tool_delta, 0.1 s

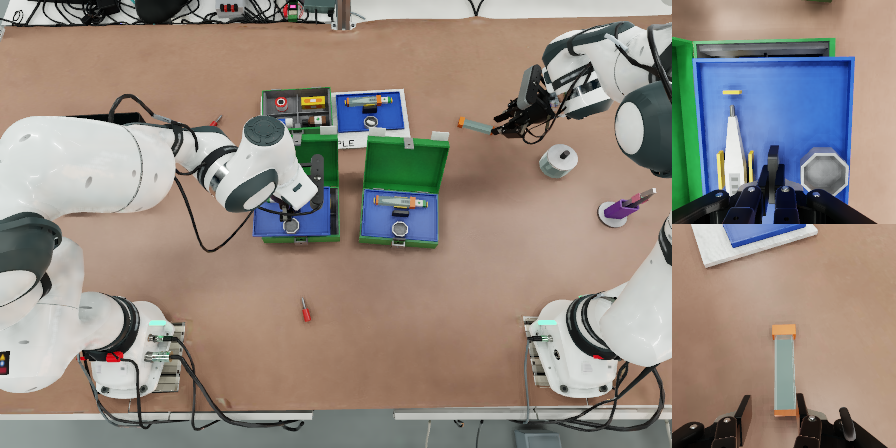R 452 984 662, -52 84 17, 33 1 95, 41. L -125 938 388, 2 100 0, 1 0 -100, 9. Camera 1034, -1 94 35, 100 1 0

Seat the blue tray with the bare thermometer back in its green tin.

R506510506499503499501 L503495504501500501491
